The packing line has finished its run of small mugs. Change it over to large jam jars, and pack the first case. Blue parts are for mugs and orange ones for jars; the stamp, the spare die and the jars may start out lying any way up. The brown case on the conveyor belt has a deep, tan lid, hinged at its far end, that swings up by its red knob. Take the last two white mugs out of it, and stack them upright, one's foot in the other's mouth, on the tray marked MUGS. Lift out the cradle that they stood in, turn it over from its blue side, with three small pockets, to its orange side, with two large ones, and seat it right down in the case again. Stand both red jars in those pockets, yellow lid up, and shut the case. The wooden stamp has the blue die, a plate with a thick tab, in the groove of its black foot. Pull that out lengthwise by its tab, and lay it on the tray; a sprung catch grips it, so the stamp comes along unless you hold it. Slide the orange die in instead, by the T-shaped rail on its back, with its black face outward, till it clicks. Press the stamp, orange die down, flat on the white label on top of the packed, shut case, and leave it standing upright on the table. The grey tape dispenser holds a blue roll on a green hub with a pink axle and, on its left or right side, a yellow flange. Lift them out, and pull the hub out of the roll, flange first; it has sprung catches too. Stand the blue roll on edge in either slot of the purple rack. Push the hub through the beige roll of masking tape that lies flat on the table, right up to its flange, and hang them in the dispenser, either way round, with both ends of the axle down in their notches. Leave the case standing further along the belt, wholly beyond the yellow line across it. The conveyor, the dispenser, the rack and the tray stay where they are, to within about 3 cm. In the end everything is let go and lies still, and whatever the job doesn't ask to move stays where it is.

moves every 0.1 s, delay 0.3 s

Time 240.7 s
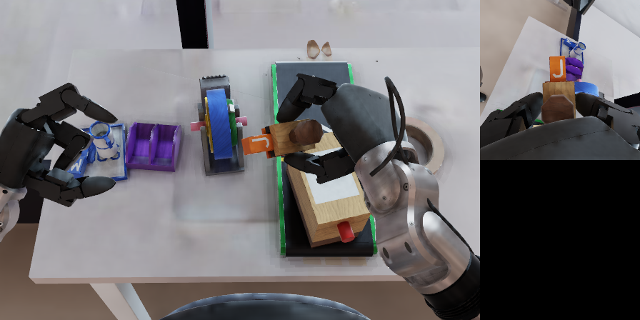C559 R515625335433572516480461590033e564624282 L465618327599493485507440579058e430607279

R529521504484507479490 L485517493482477522505
R525517505490507486490 L487516493482477522505
R522514506495508492490 L490515494483478522505
R517508507499508496490 L492513495484480520505
R514502508501508498490 L493510496487482518505
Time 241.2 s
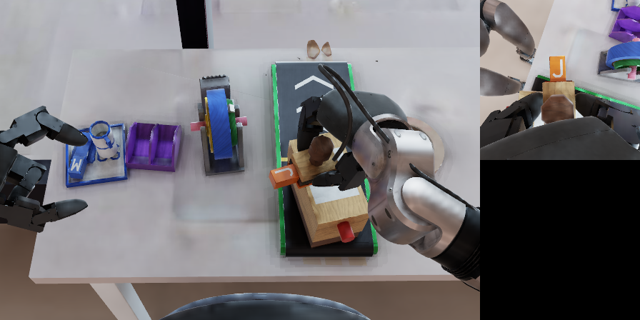C559 R523635333465593489469500595033e568613290 L457624325595528517494463593058e425591268

R512499508502508499490 L495505498491485513505
R512497509502508500490 L496503498492489511505
R512497509502508500490 L497501499495493507505
R511497509502507500490 L498500499498495504505
R512497509502507500490 L498499499499496502500
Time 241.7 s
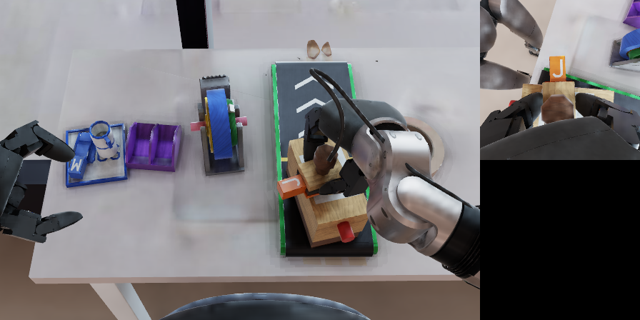C559 R525639332470594484469506595033e568612290 L455628324576557531478477595058e426583263

R512497509502508500490 L499498499500497501500
R511497509502508500490 L499498500
R511497509502508500490
R511497509502508500490 L499498500
R511497509503508500490 L500498500
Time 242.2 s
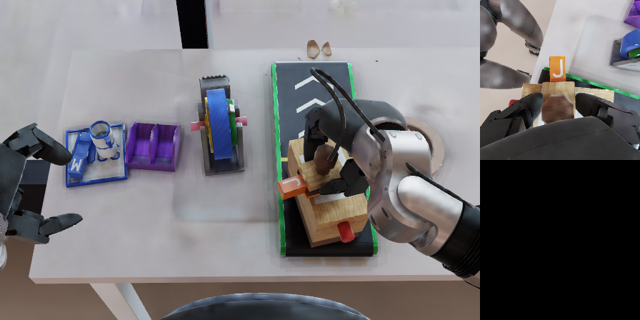C559 R525639332471594484469506595033e568612290 L454629324570563533474480594058e426582263

R511497509503508500490 L500498500
R511497509503507500490 L499498500
R510497508502507500490 L500498501
R510497508502507500490 L500498501
R511497508502508500490 L499498500
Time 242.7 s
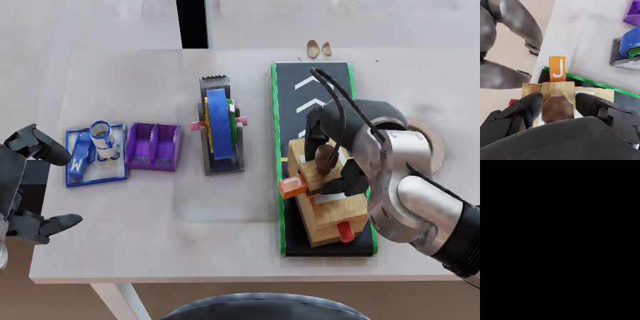C559 R525639332470594484469506595033e568612290 L454629324570564533474480594058e426582263

R511497509502508500490 L499498500
R511497509502507500490 L499498500
R510497509503507501490
R510497509503507501490
R511496509503508501490
